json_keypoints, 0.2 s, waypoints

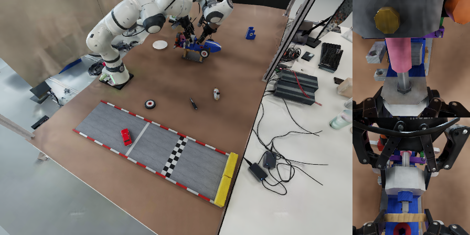R 408 15 157, -52 9 -85, -10 98 16, 64. L 353 8 157, 50 5 -86, -9 100 0, 65. Camera 846 -1128 869, -28 48 -83, 87 49 -2
{"right": {"points": [470.7, 4.3, 258.6, 412.5, -26.3, 149.8, 403.9, 55.7, 163.4]}, "left": {"points": [292.5, 2.2, 261.0, 348.7, 50.4, 157.4, 356.7, -34.6, 157.4]}}

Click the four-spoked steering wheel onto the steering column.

{"right": {"points": [461.8, 3.6, 258.5, 401.4, -7.3, 153.1, 397.0, 35.1, 160.2]}, "left": {"points": [293.6, 2.2, 250.5, 350.8, 32.0, 146.7, 355.5, -13.7, 146.3]}}
